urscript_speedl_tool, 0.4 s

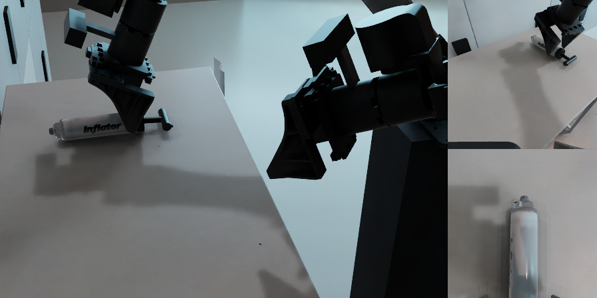R -149 508 928, -41 90 -12, -21 3 98, 74. L 80 440 693, -81 44 38, 42 0 91, 74. Camera 542, 0 52 85, 100 0 0

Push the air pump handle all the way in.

speedl(in_tool([0.005, 0.000, -0.012, 0.01, 0.02, 0.01]), a=5) # right
rq_move(0) # right
speedl(in_tool([0.000, 0.000, 0.000, 0.00, 0.00, 0.00]), a=5) # left
rq_move(0) # left
